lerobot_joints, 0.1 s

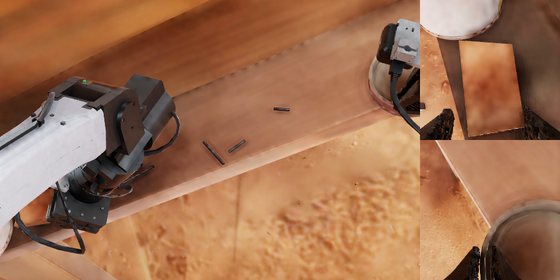R joints 27 118 62 3 -21 -25, 389 -171 8, 33 57 -75, 86 -50 0, 13. L joints -35 150 116 -72 -40 -113, 413 283 -23, 19 64 -74, 95 -31 -2, 57. Camera 1 5 710, 51 8 -86, -22 -95 -22
{"right_j1.pos": 27.5, "right_j2.pos": 117.6, "right_j3.pos": 61.9, "right_j4.pos": 2.6, "right_j5.pos": -21.3, "right_j6.pos": -25.4, "right_grip.pos": 13, "left_j1.pos": -35.5, "left_j2.pos": 149.9, "left_j3.pos": 115.8, "left_j4.pos": -72.3, "left_j5.pos": -39.6, "left_j6.pos": -113.4, "left_grip.pos": 61}

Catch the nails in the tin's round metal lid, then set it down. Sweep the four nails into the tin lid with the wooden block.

{"right_j1.pos": 27.5, "right_j2.pos": 117.6, "right_j3.pos": 61.9, "right_j4.pos": 2.6, "right_j5.pos": -21.3, "right_j6.pos": -25.4, "right_grip.pos": 0, "left_j1.pos": -35.4, "left_j2.pos": 149.9, "left_j3.pos": 115.7, "left_j4.pos": -72.3, "left_j5.pos": -39.7, "left_j6.pos": -113.4, "left_grip.pos": 40}
